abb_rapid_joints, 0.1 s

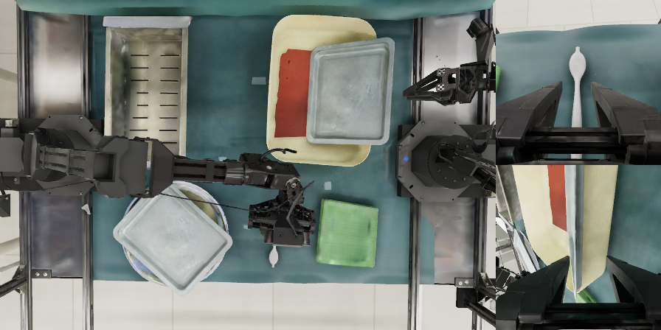R joints -108 -21 65 52 74 -44, 159 -356 126, 3 79 -61, -2 -61 -79, 37. L joints -4 51 -27 -56 77 109, -201 -67 69, -81 6 -59, 7 100 1, 26. Camera 3 -3 859, -2 1 -100, 2 -100 -1
T_ROB_R: MoveAbsJ [-108.4,-21.5,64.9,52.0,74.4,-44.0], vmax, fine, tool0;
T_ROB_R: g_MoveTo 37.0;
T_ROB_L: MoveAbsJ [-3.8,51.0,-27.3,-56.4,76.9,108.8], vmax, fine, tool0;
T_ROB_L: g_MoveTo 26.4;

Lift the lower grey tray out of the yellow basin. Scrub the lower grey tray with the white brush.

T_ROB_R: g_MoveTo 38.1;
T_ROB_L: MoveAbsJ [-3.9,51.6,-28.4,-57.0,77.1,108.8], vmax, fine, tool0;
T_ROB_L: g_MoveTo 26.9;
